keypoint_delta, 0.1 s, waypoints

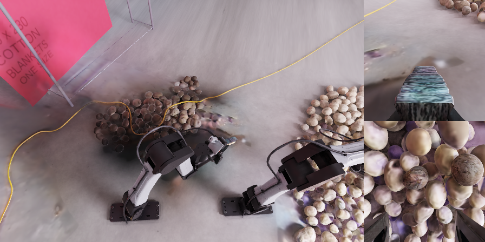R 604 756 269, 23 97 6, 76 -14 -63, 61. L 182 886 444, 79 22 58, 59 0 -81, 23. Camera 929, -2 84 55, 100 2 0

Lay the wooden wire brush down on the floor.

R501500500496500503502500497 L497505498488539497493539490
